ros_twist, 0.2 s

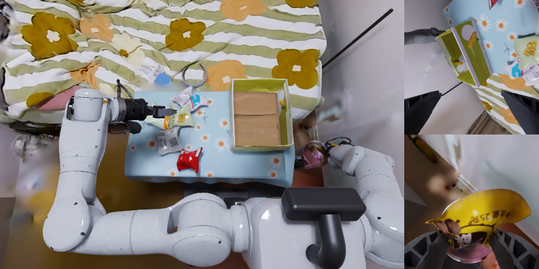R 298 -495 -196, 29 -30 -91, -73 -69 -1, 48. L 357 326 296, 20 -79 -58, 37 61 -70, 78. Camera 80 203 1061, 24 0 -97, 1 -100 0

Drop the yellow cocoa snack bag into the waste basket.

right_twist: {linear: {x: -0.010, y: 0.002, z: -0.007}, angular: {x: 0.00, y: 0.02, z: 0.04}}
right_gripper: {position: 0.044}
left_twist: {linear: {x: 0.000, y: 0.000, z: 0.000}, angular: {x: 0.00, y: 0.00, z: 0.00}}
left_gripper: {position: 0.079}
